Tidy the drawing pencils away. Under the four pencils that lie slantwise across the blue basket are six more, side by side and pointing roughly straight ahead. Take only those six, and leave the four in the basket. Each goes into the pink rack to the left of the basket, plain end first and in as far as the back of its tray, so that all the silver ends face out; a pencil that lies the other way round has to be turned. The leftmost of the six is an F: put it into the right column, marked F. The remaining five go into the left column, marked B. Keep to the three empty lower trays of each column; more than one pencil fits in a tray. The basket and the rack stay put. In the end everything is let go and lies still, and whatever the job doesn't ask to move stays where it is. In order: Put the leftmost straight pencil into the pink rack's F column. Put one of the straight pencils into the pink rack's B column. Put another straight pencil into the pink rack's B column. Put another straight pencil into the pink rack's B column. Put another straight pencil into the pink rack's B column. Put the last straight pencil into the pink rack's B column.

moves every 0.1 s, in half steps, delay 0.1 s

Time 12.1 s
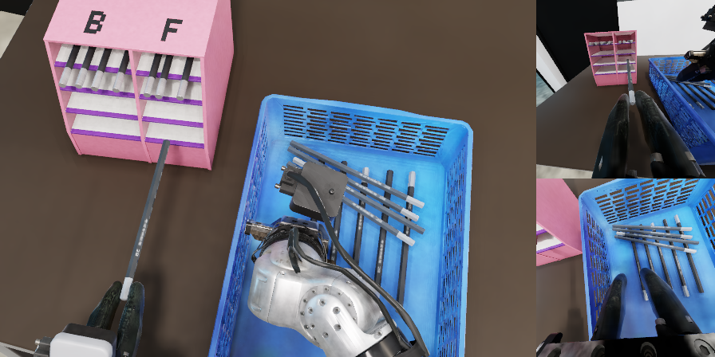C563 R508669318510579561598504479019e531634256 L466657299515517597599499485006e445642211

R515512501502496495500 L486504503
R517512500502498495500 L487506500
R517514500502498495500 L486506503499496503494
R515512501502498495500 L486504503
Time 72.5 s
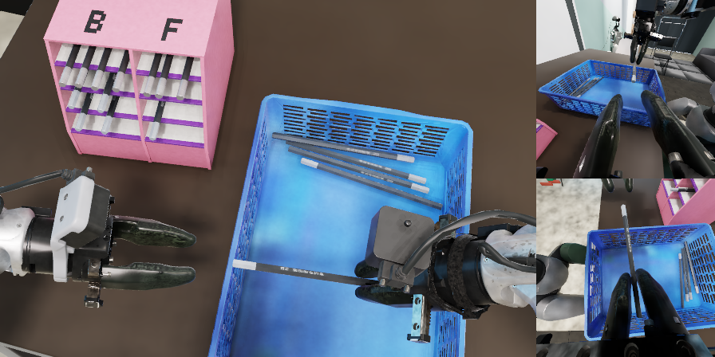C563 R520650297437575518513487598006e566608247 L482647302598520498501485401024e425631260

R496482506508490504495 L505492490497510497500
R498484507505494502495 L504494492497506497500
R499486509505496502495 L501496497
R499486509
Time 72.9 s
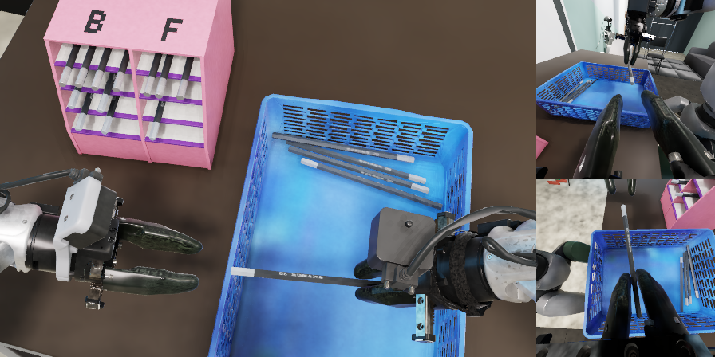C563 R520649297435575515508487599006e566608247 L484646300598520492495484401024e426631261

R499486509 L498496501
R499486509 L498496501
R499488509 L499496503
R500492506 L499496503
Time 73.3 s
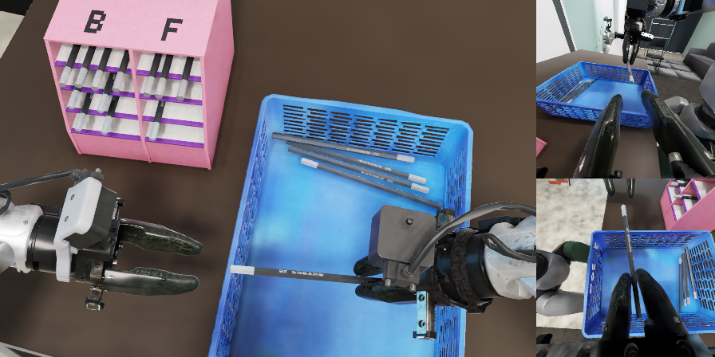C563 R520648297435574515507486599006e566608247 L484646300598519492495484401024e426631261

R499496503
hold
hold
hold
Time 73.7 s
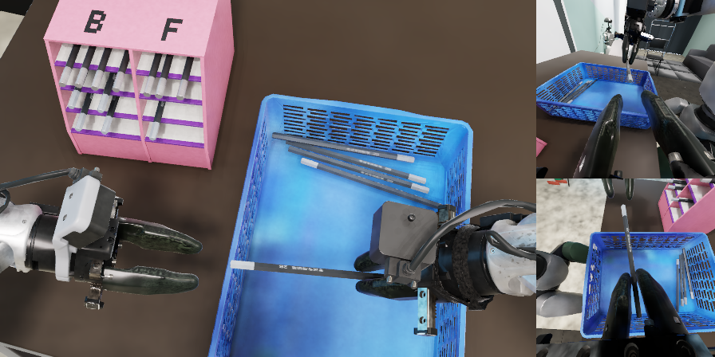C563 R520648298435574516507485599006e566608247 L483646300598518492495484401024e426631261

hold
L513498500501500504500
L525496498501500508500
L535494496501500510500
L536498494500500513500
L538502495501500510500
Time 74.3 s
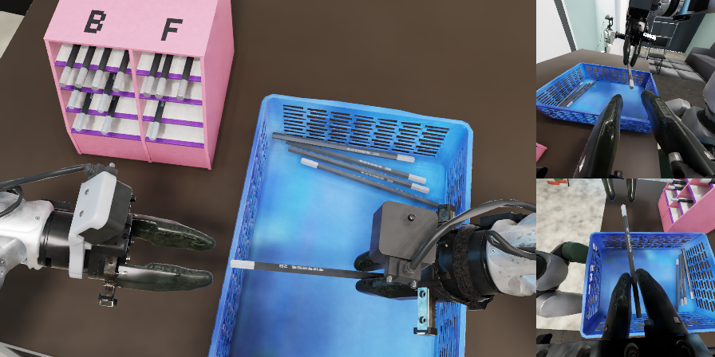C563 R520648298435574516507485599006e566608247 L487645301597522493497484401024e426631262

L540508494500502506500
L532510495
L524510496
L516508497
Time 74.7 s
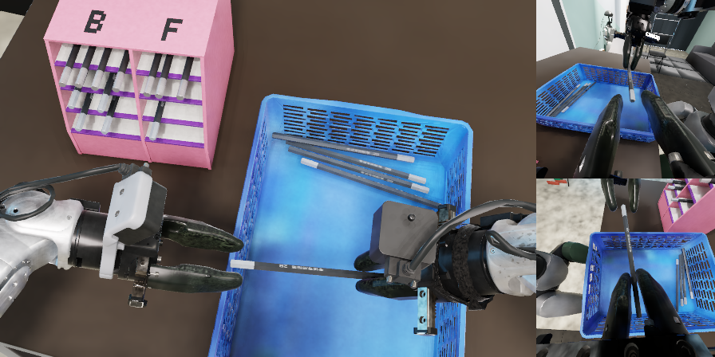C563 R520648298435574516507485599006e566608247 L494645300597524493497483401024e427631264

L511506496
L506506498503500503476
L504504499503500503476
L504504499503500501490
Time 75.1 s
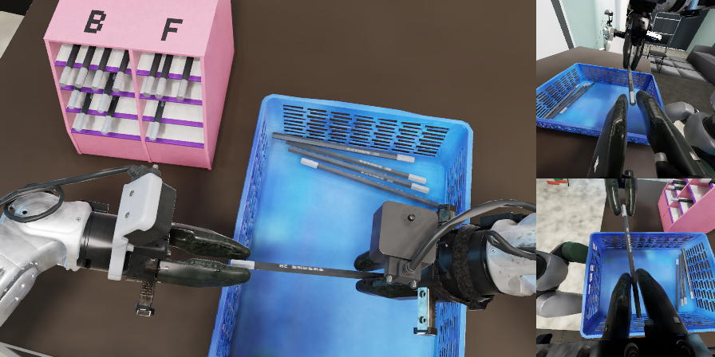C563 R520648298435574516507485599006e566608247 L495645300597524493497483401009e428632264

L503504497503502501494
R500500500500500500514 L503504497503502501494
R500498500500500500514 L501502497501502502494
R501492497500500500510 L498502501501498502494
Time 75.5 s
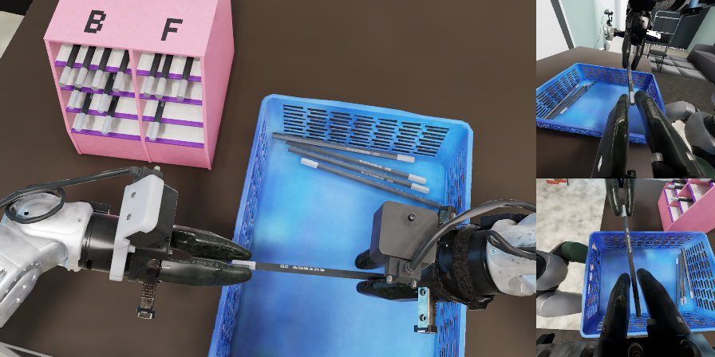C563 R520648298435574516508485599014e566608247 L495646300597525493497484401007e428632264

R505484496 L494502502500494500494
R514466493 L484508508502482499494
R521452493 L474510516506472498494
R541462490501510504540 L467506520509464495494
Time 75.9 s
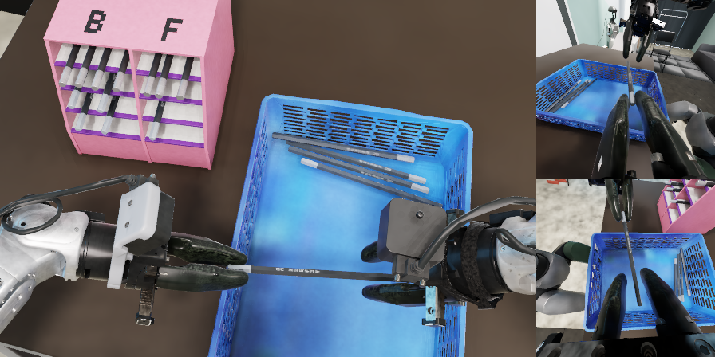C563 R522643297435574517508484598019e567606245 L493649300596526502506484402007e426632260

R557480488502518506540 L464502523511460494494
R567490487503522508537 L461500520513458493494
R566492489505522509518 L460498518514458493494
R569492491505522509507 L457498515514458493494
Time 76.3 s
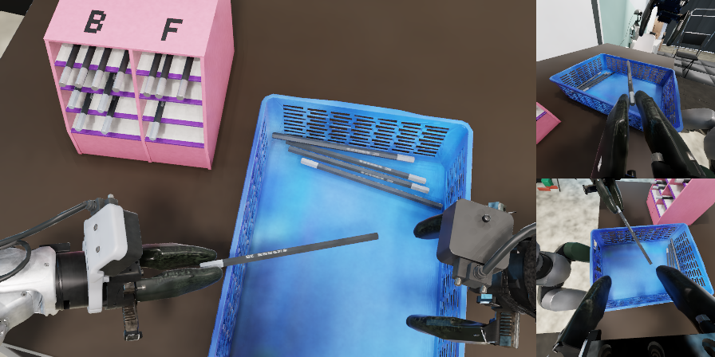C563 R532641295436573524519484597068e570604239 L487652302594525524528487405007e423633252

R571490492505524509500 L453500512513458495494
R547492496505516507500 L451502507512458498494
R521494499501508504500 L451504505512458498494
R504498501 L447506500510458499494
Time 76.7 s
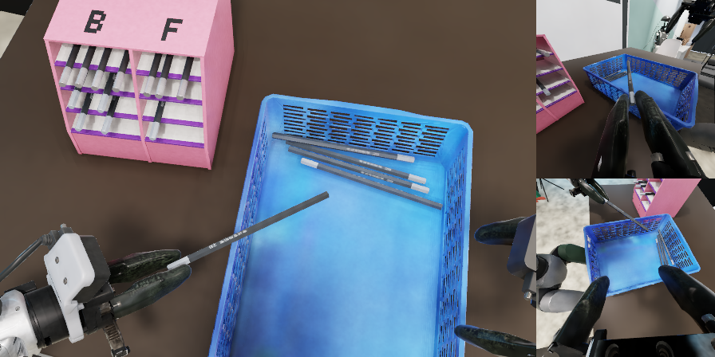C563 R542640294436569533530483594071e572603232 L478653304585521549552491415007e422633240

R506500498 L444508497508458499494
R506500498 L442510493507458502494
R506500498 L444512490507458502494
R504502499 L442516486506458504494
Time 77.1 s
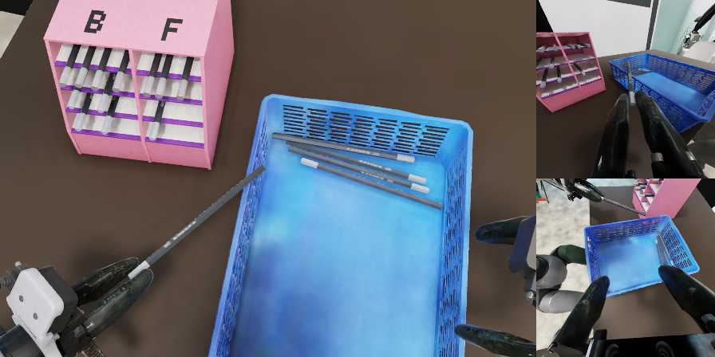C563 R542639294436569534530483594071e572603232 L468656303568518571573493432007e423634229

L442520485504458505494
L442522485504460505494
L443524484504460505494
L462520488501474504494
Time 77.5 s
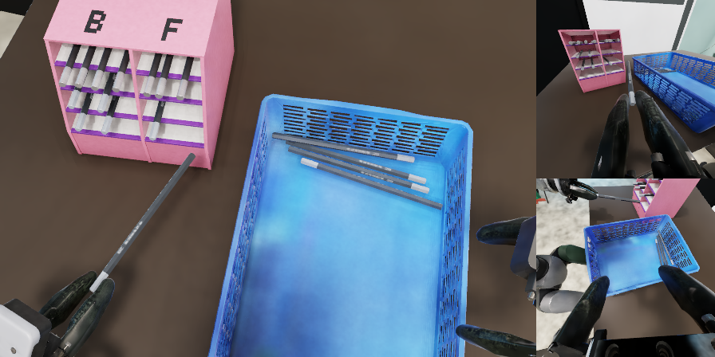C563 R542639294436569534531483594071e572603232 L458659301547516587588496453007e427635221

L467522490499476504494
L468524492497476503494
L466526489497476503494
L481520490497486503494
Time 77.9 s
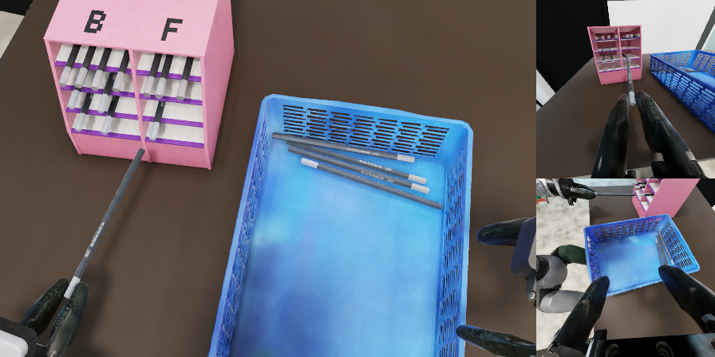C563 R542640293436569534531483594071e572603232 L450662301529515594596498471007e431636217

L484518491497488503494
L485518495496488501494
L485520495496488501494
L488518496496488501494
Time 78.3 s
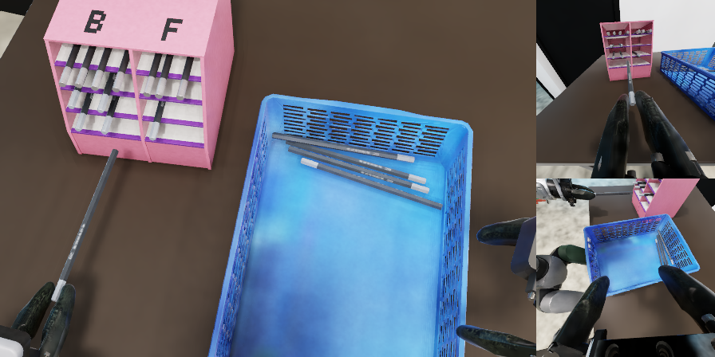C563 R542640293436569534531483594071e572603232 L447664301521516597598499479007e433637216

L489518493496490501494
L489518493496490501494
L491518493496492501494
L495512493
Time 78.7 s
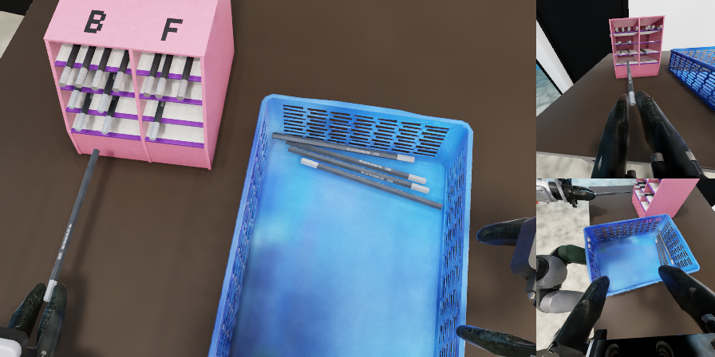C563 R542640293436569534531483594071e572603232 L445665301514516598599499486007e434639216

L500510494
L504508492
L504508492
L504508492
L504508492
L504508492
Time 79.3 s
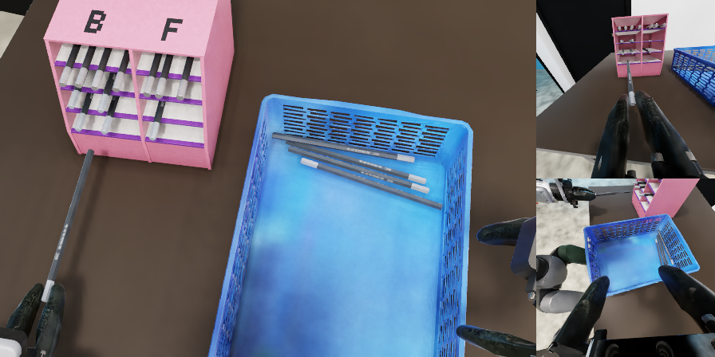C563 R542640293436569534531483594071e572603232 L444666301513516598599500487007e435639216

L502504495
hold
hold
hold
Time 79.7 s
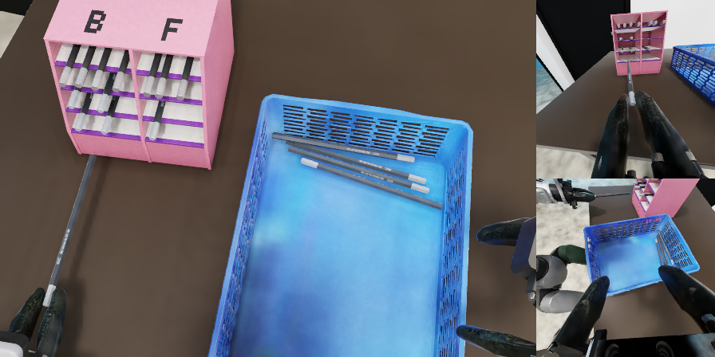C563 R542640293436569534531483594071e572603232 L445666301513517598599500486007e435639216

hold
L501500510502498499494
L502500518
L502500529
L503504533
L503504539
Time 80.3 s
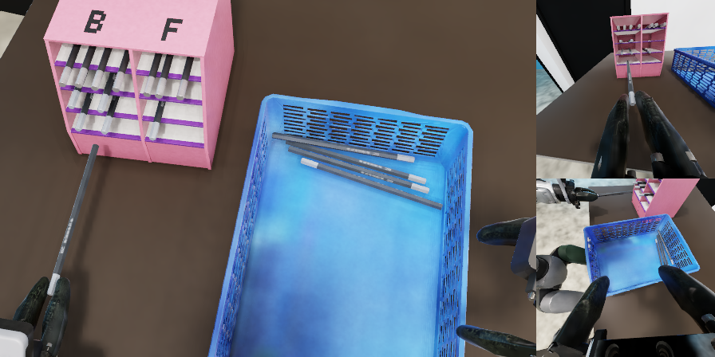C563 R542640293436569534531483594071e572603232 L446666304513516598599499487007e435640218

L501506540496498499494
L502508542
L501508544494498500494
L504508558
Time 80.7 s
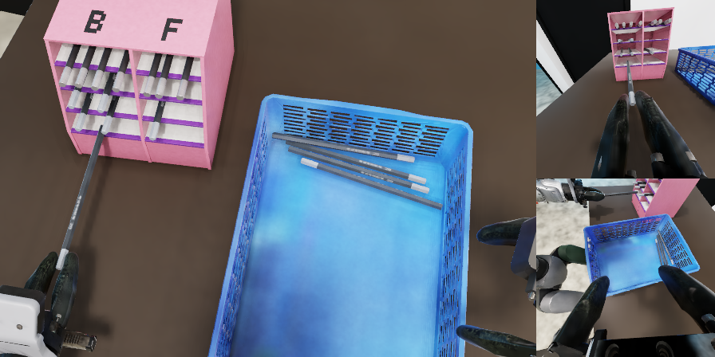C563 R542640293436569534531483594071e572603232 L447667311513517598599500487007e434643224

L505508568494500500494
L506510576493498498494
L504510577491498499494
L503508563491498499494
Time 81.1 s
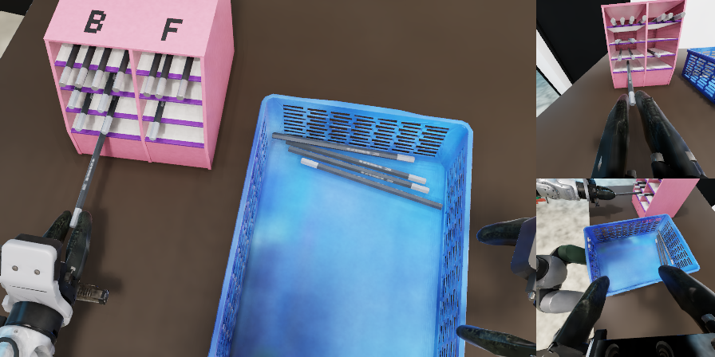C563 R542640293436569534531483594071e572603232 L449667326514520597599500486007e435647237

L503510563494498500494
L506508570
L504506560496498499494
L500508555
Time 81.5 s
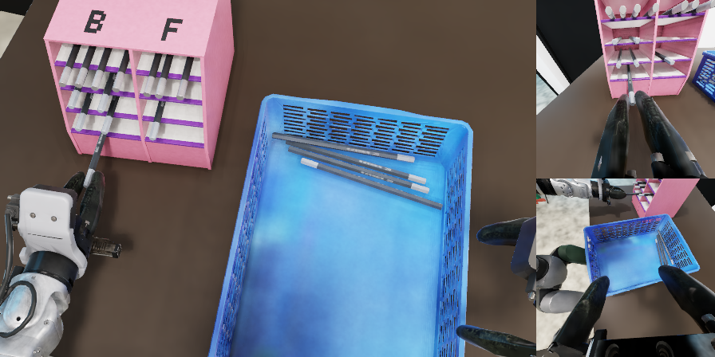C563 R542640293436569534531483594071e572603232 L450668336513522597599499487007e437648247

L503506556
L503504550
L499504534
L500502519
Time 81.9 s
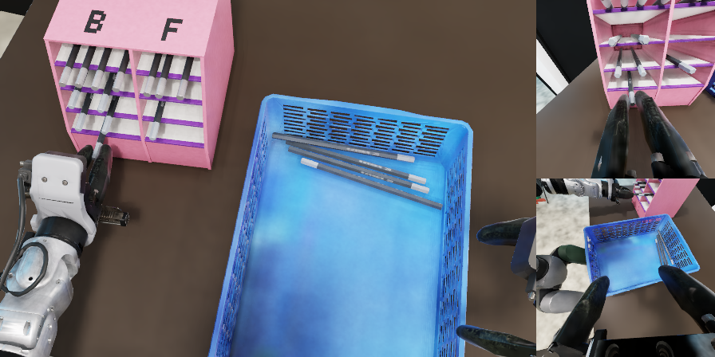C563 R542640293436569534531483594071e572603232 L451669344513523596599499487007e440647255

L500500513
L501500508
L503500508
L502500506
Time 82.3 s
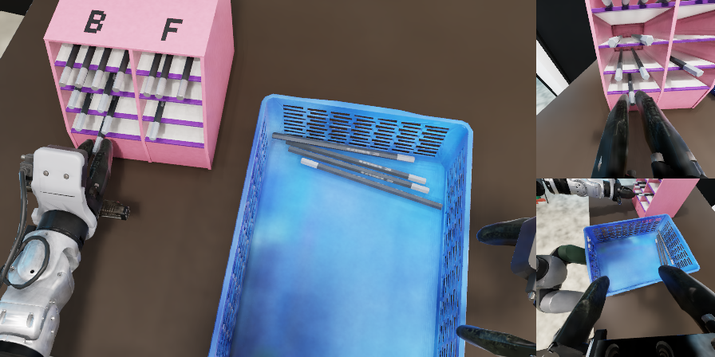C563 R542640293436569534531483594071e572603232 L451670346513523597599500487007e441647257

L502498506
L502500506500500500514
L502500506500500500508
L502498506
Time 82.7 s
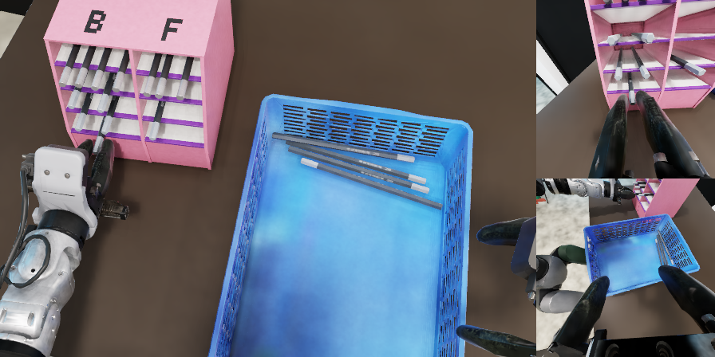C563 R542640293436569534531483594071e572603232 L451671346512524596599500487013e441647258

L503488508
L501490497
L497492486
L496486463
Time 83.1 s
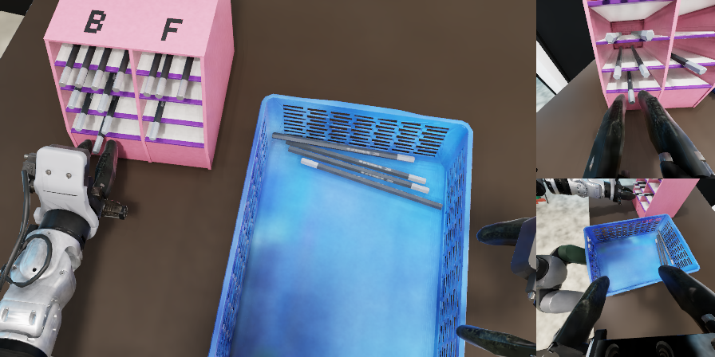C563 R542640293436569534531483594071e572603232 L451670346513524596599500487015e441647257

L490484448
L491474444503500497540
L492472452505500496540
L492474460505498496540
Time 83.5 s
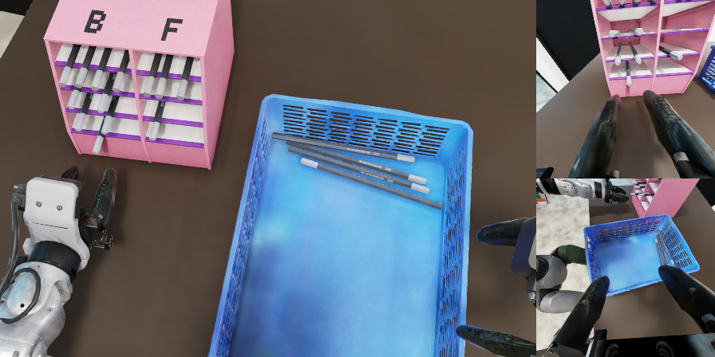C563 R542640293436569534531483594071e572603232 L450670336513525596599501486038e437648248

L491478467503498497523
L492484477502498499511
L493488479
L491490482
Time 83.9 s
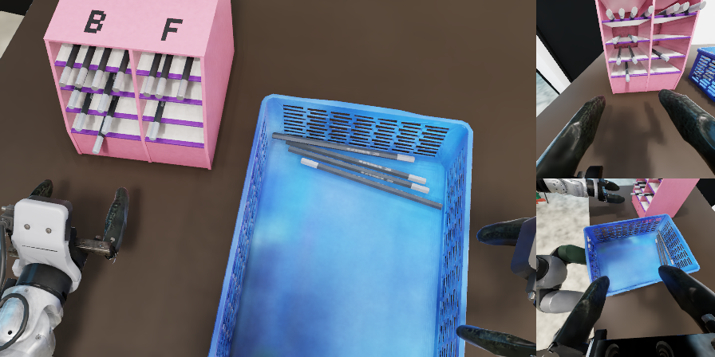C563 R542640293436569534531483594071e572603232 L450667330514524596599500486070e435647242

L490490482
L490492484
L490492484
L490492484
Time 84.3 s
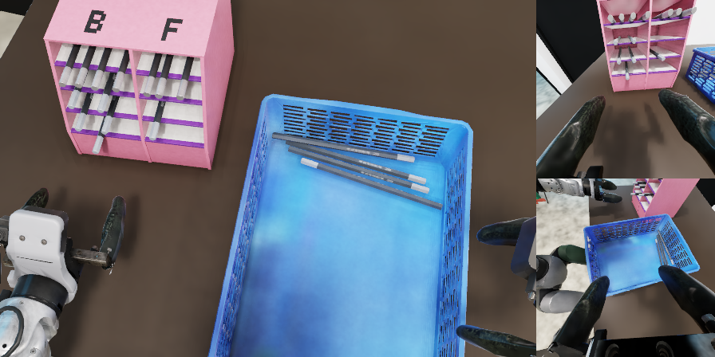C563 R542640293436569534531483594071e572603232 L449666327514524596599501486070e434646239

L492494488
L491496493
L492498496
L493498498
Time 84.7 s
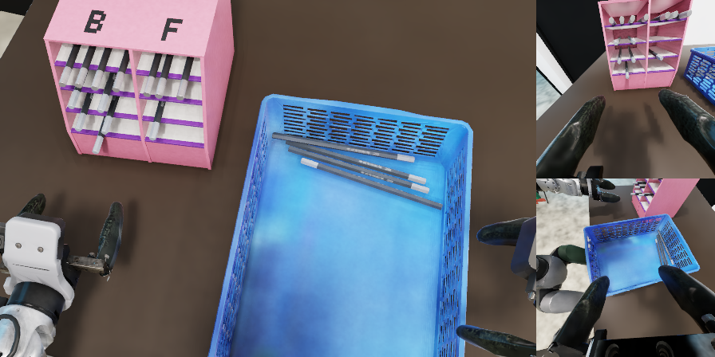C563 R542640293436569534531483594071e572603232 L449666325514524596599501486070e433646237

L493498498
L493498498
L493498498
L496498499
hold
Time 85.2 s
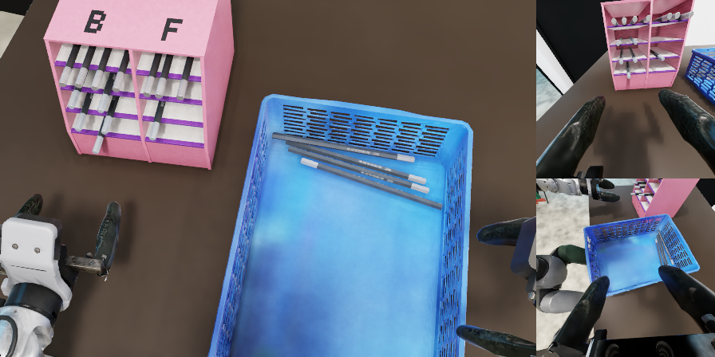C563 R542640293436569534531483594071e572603232 L448665325513523596599500487070e433645237

hold
hold
hold
hold
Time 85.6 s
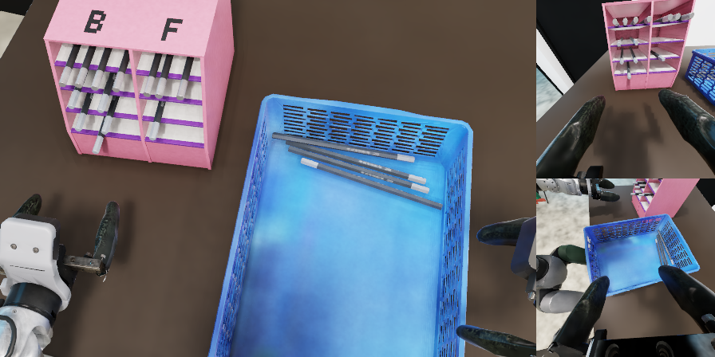C563 R542640293436569534531483594071e572603232 L448665325513523596599500487070e433645237

hold
hold
hold
hold
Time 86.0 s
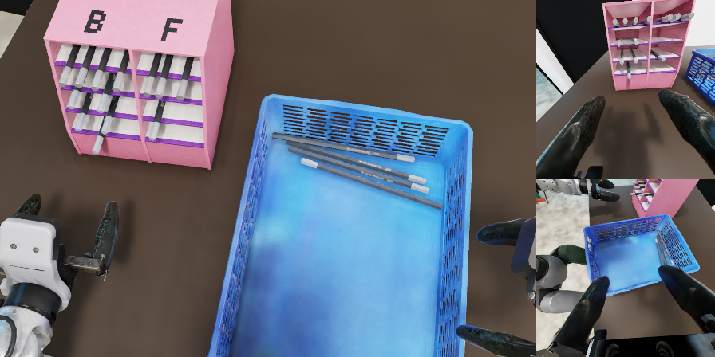C563 R542640293436569534531483594071e572603232 L448665325513523596599500487070e433645237

hold
hold
hold
hold
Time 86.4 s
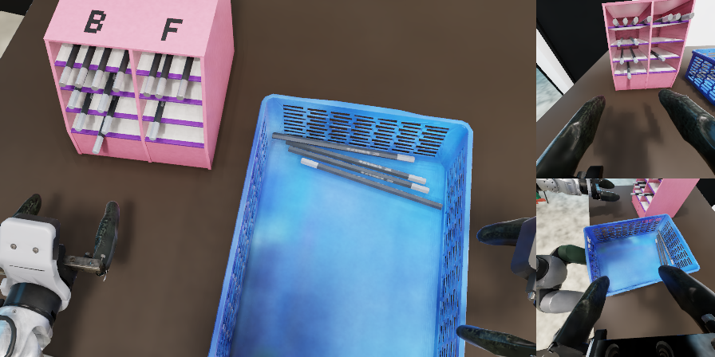C563 R542640293436569534531483594071e572603232 L448665325513523596599500487071e433645237

done
